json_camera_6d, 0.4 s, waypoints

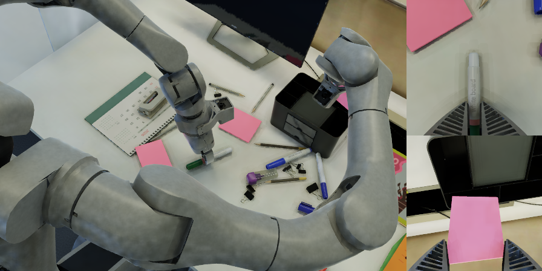R 377 -137 1148, 37 2 93, -70 -66 29, 71. L 10 59 1237, 15 49 86, 45 74 -50, 14. Camera 1074, 1 -57 -82
{"right": {"position": [0.377, -0.137, 1.148], "rotation": [-0.614, 0.754, 0.232, -0.696, -0.656, 0.291], "gripper": 0.071}, "left": {"position": [0.010, 0.059, 1.237], "rotation": [0.882, -0.458, 0.110, 0.447, 0.740, -0.503], "gripper": 0.014}}

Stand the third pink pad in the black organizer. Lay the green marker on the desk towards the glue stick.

{"right": {"position": [0.379, -0.151, 1.157], "rotation": [-0.517, 0.816, 0.260, -0.746, -0.578, 0.330], "gripper": 0.060}, "left": {"position": [0.011, 0.058, 1.236], "rotation": [0.882, -0.458, 0.111, 0.447, 0.740, -0.503], "gripper": 0.000}}
